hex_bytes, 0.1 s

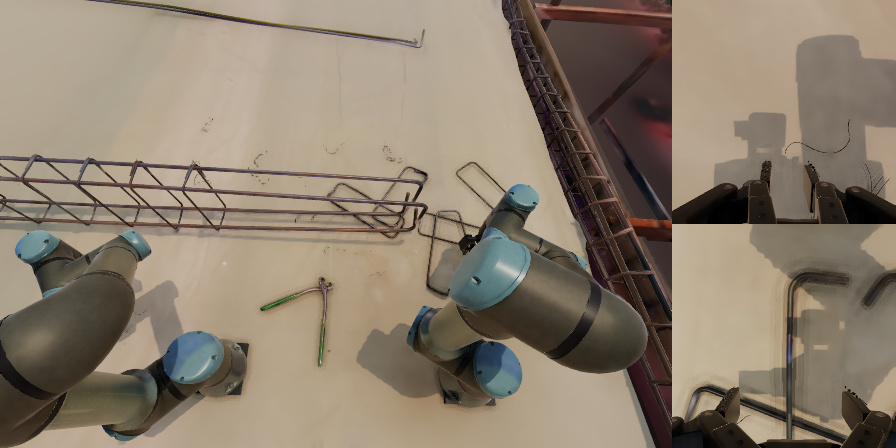R 467 981 467, 0 100 0, -100 0 -9, 88. L -659 969 323, 0 100 0, 53 0 -85, 30. Camera 1030, 0 86 50, 100 -1 0

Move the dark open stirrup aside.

8008008008008008000BB800800800800800800A94
